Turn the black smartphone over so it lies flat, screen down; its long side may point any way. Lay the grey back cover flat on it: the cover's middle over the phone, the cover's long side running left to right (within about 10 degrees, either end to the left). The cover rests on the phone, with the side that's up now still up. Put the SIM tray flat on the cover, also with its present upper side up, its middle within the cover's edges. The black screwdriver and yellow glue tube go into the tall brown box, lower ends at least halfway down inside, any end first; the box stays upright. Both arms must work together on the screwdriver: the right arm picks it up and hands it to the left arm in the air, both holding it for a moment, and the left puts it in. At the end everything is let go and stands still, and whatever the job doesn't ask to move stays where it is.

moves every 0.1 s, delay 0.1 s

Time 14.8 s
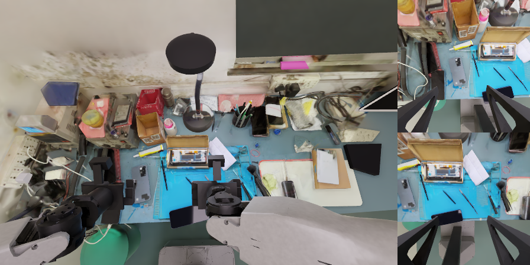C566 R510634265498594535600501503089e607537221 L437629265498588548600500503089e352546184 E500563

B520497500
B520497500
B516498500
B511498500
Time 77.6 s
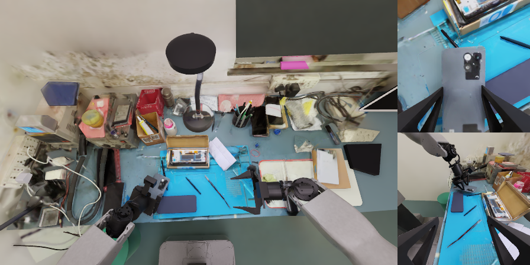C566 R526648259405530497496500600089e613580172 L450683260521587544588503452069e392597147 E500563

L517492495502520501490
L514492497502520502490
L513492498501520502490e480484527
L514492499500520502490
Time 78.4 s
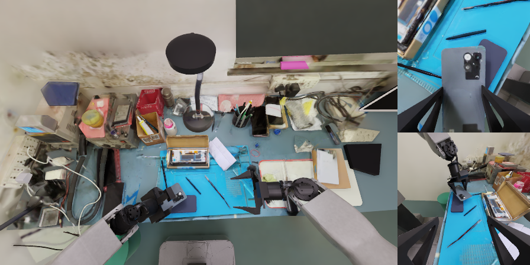C566 R526648259405530497496500600089e613580172 L464682252538589524548504412069e381589164 E500563

L514494498499519502490
L514494499500519502490
L514494500499520502490
L515494499499519501490
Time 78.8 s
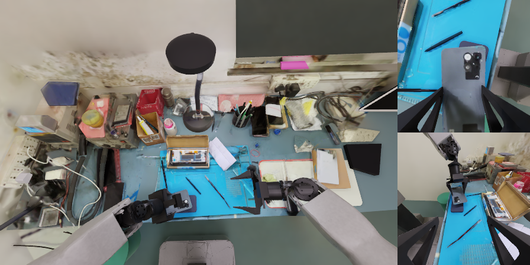C566 R526648259405530497496500600089e613580172 L469682249540591512525502403069e380586172 E500563

L515493501500518501490
L514499502500512500490
L510505502500506500490
L506508502
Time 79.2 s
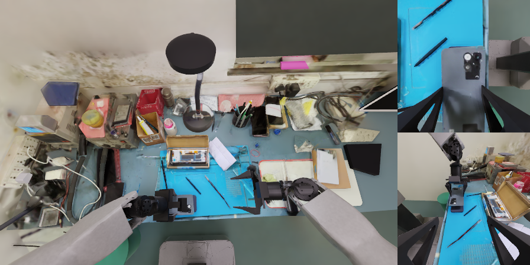C566 R526648259405530497496500600089e613580172 L473683250540592503505501400069e382584180 E500563

L504508499500502500490
L504505497
L504503499
L504503499
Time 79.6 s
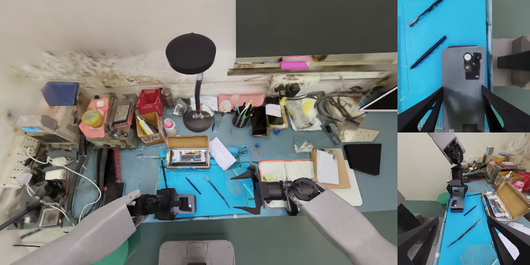C566 R526648259405530497496500600089e613580172 L473686249540592502503501400069e384585181 E500563

L503505500
L503505499
L504502498
L504499498
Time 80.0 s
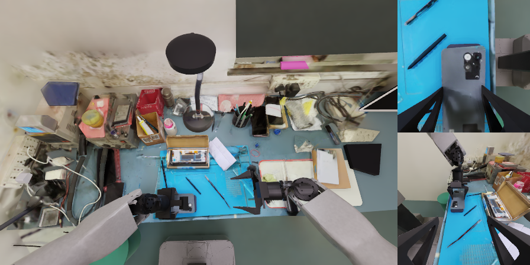C566 R526648259405530497496500600089e613580172 L473688250540592502503500400069e385586182 E500563

L503498498500501499520
L503498498500501500520
L503498498500501500518
L503498499
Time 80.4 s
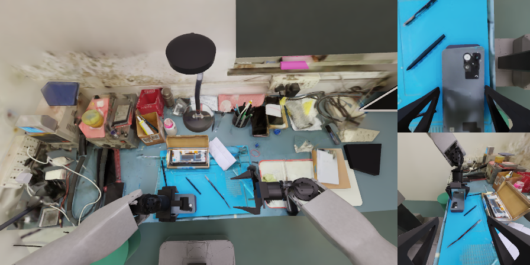C566 R526648259405530497496500600089e613580172 L473689249540592501502501400086e385586182 E500563

L502498500
L501498500
L500498500
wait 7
L499487500
L499474500
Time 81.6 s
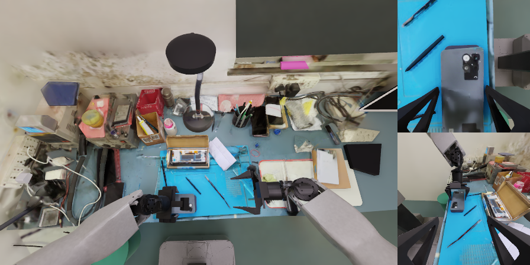C566 R526648259405530497496500600089e613580172 L474688249540591501502501400086e384585181 E500563

L487471500500501502460
L469477502501500505460
L469484505501500505463
L466492503501500506484
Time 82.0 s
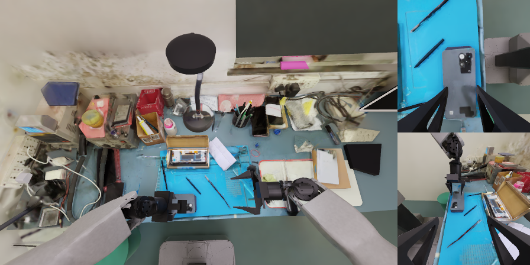C566 R526648259405530497496500600089e613580172 L467679248537593501501501400038e378581181 E500563

L465495502500501507500
L465496501500501507500
L463496502501501507500
L458496503501501507500
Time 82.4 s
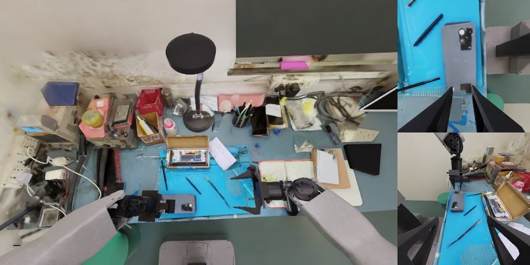C566 R526648259405530497496500600089e613580172 L455678248528596501499501400035e372576180 E500563

L459496501500501507500
L461498502500501507500
L467500502501501506500
L473501501501501505500e492494494
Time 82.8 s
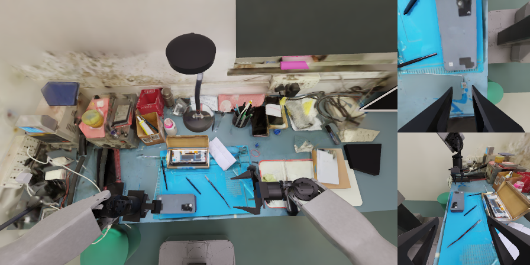C566 R526648259405530497496500600089e613580172 L441678248520598500497501400035e367572179 E500563

L484507500
L494512499
L498514498
L501510497
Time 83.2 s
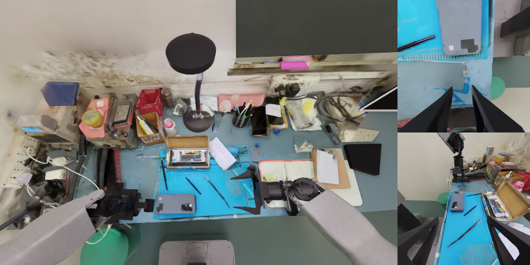C566 R526648259405530497496500600089e613580172 L435681248516599501497502400035e366572178 E500563

L504507498
L502506500
L502507500
L502508499
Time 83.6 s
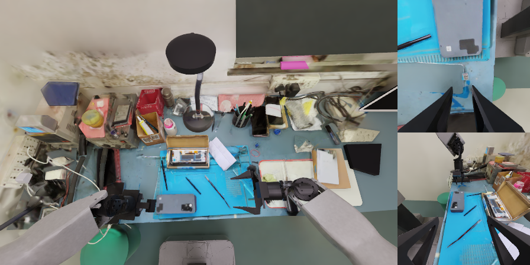C566 R526648259405530497496500600089e613580172 L435684249516599501497502400035e368573178 E500563

L503508498
L503507498
L502503499
L501501499
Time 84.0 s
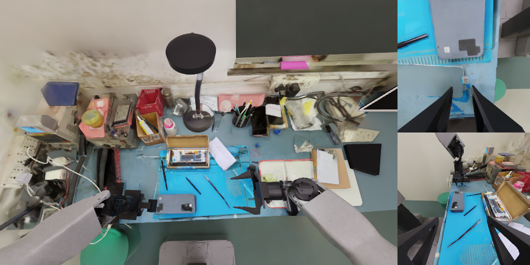C566 R526648259405530497496500600089e613580172 L436687248516599501497501400035e369574178 E500563

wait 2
L503499498
L506500496
L508502495
L507503496
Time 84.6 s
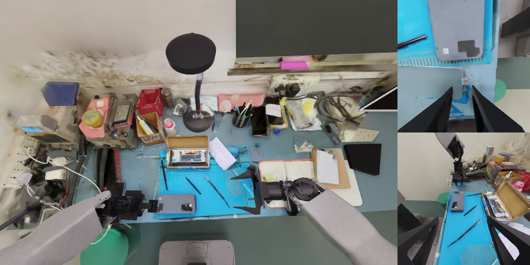C566 R526648259405530497496500600089e613580172 L437687248516599501497501400035e369575178 E500563

L506503496
L504503498
L502504499
L501504499
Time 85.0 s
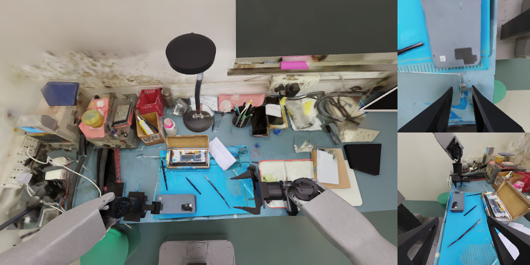C566 R526648259405530497496500600089e613580172 L439688247517599501497501400035e370576178 E500563

L501504499
L501505499
L501505499
L502504499
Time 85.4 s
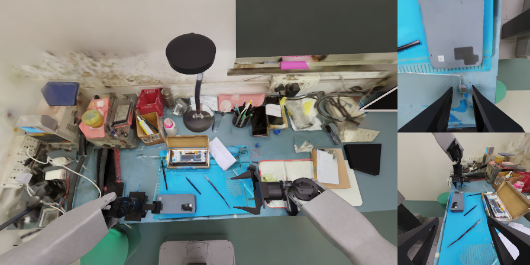C566 R526648259405530497496500600089e613580172 L439691247516599501497501400035e372577178 E500563

L502504499
L502503500
L501503499
L501503499
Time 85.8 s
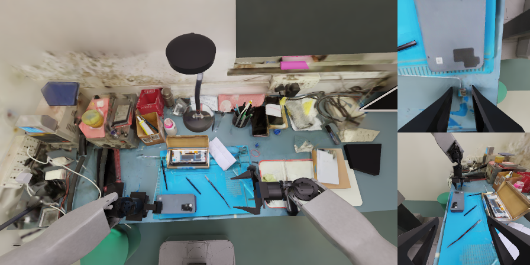C566 R526648259405530497496500600089e613580172 L440692247516599501497501400035e373578179 E500563

L501504499
L501503500
L501501499
L501500499500500501464
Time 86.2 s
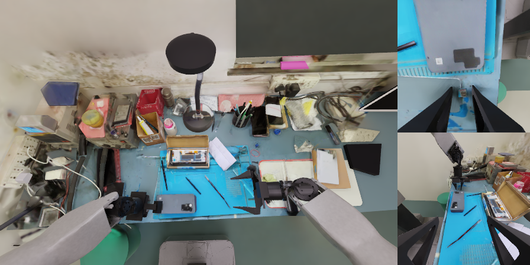C566 R526648259405530497496500600089e613580172 L440692247516599500497501400036e373578179 E500563

L500499499500500501464
L501499499500500500477
L500500500 B500500500
L500500500
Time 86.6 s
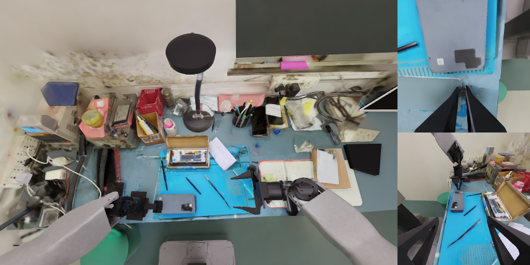C566 R526648259405530497496500600089e613580172 L440692247516599500497501400014e373578179 E500563

hold
L501499500500500500514
L500489500500500500487
L500479499500500500486
L505472500500500500487
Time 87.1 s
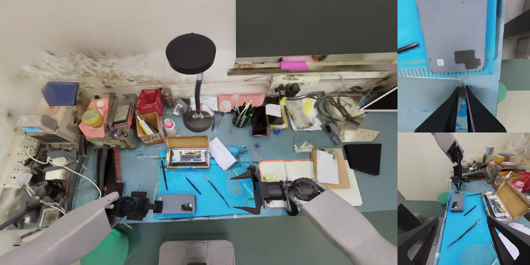C566 R526648259405530497496500600089e613580172 L442690246517599500497501400014e372577179 E500563

L505472501500500500487
L517478505500500500487
L530484504
L533488504
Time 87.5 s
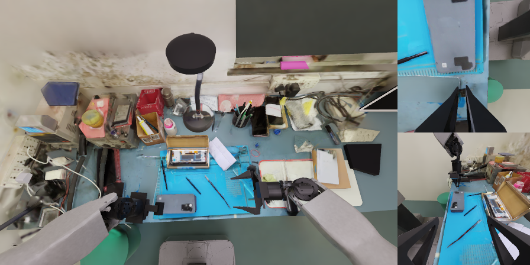C566 R526648259405530497496500600089e613580172 L445683247515599500498500400014e372576180 E500563

L541489502
L540491501
L539492501
L538493502
